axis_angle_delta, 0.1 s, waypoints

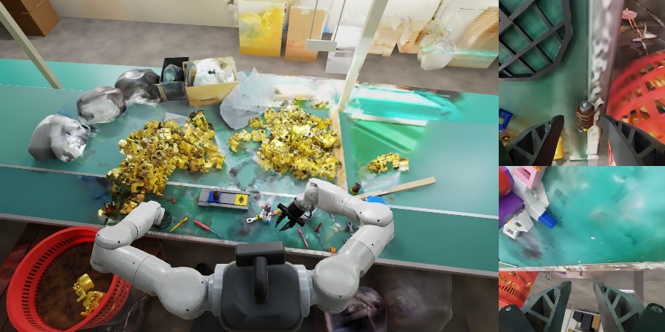R 324 -123 87, -34 59 -74, -59 -74 -32, 26. L 385 556 31, 9 49 -87, -98 19 0, 38. Camera -119 31 1310, 54 -2 -84, -5 -100 -1

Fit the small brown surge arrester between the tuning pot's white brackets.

right position: 0.1 0.0 0.0; gripper: 2.5
left position: -0.1 1.0 -1.8; rotation: 0.73 0.43 0.53 0.5; gripper: 3.8
